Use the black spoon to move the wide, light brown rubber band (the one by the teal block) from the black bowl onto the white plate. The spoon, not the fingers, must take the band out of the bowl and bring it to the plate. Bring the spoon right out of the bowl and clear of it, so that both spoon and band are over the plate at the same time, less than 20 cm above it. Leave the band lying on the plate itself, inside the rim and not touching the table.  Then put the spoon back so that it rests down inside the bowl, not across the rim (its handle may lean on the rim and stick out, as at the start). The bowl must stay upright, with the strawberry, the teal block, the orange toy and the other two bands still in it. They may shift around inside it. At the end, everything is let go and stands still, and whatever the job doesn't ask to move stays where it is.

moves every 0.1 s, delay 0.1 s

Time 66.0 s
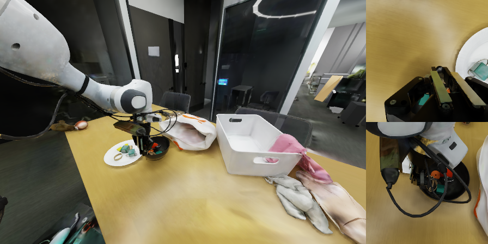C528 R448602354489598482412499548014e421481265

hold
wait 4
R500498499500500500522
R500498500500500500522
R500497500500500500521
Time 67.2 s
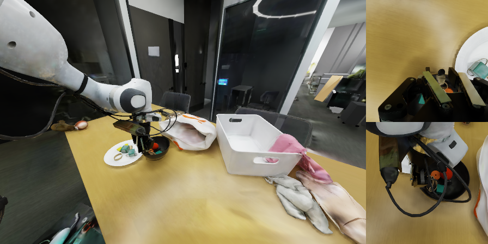C528 R448601354489598483412499548036e421481264

R503440505
R503447505
R502463503
R500483500
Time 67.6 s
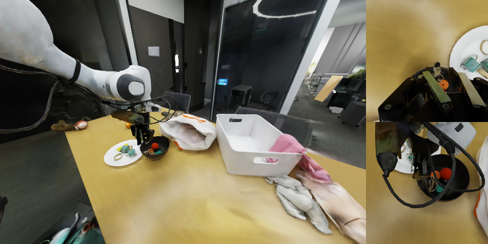C528 R449589355490598484412498548036e419480260

R500495499497500501500
R500499499496500501500
R500499499496500501500
R500499501497500501500
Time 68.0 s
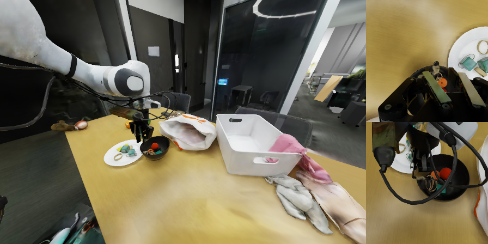C528 R449586355489598484412498548036e419480259

R501499503
R501500504
R501500503
hold
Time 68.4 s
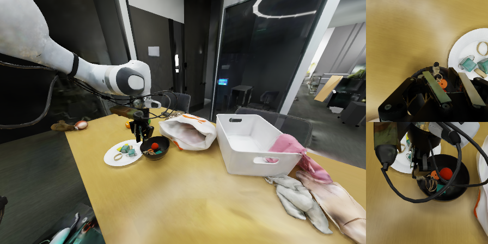C528 R449586355489598482412499548036e419480260

hold
hold
hold
hold
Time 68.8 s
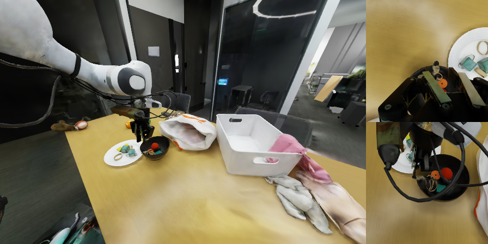C528 R449586356489598482412499548036e420480261

hold
hold
hold
hold
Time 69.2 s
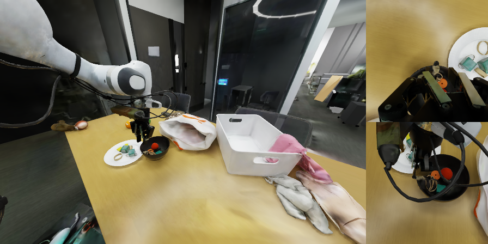C528 R449586356489598482412499548036e420480261

hold
hold
hold
hold
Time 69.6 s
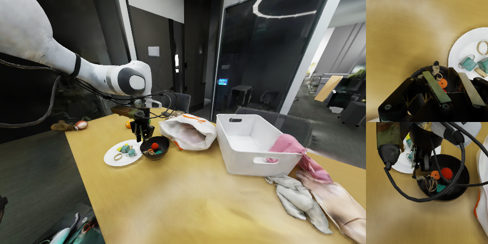C528 R449586356489598482412499548036e420480261

hold
hold
hold
hold
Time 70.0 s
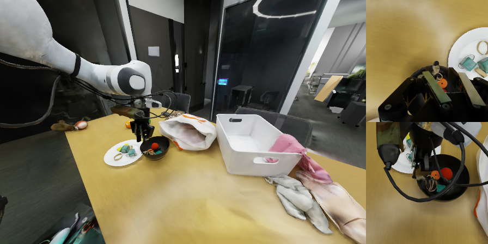C528 R449586356489598482412499548036e420480261

done
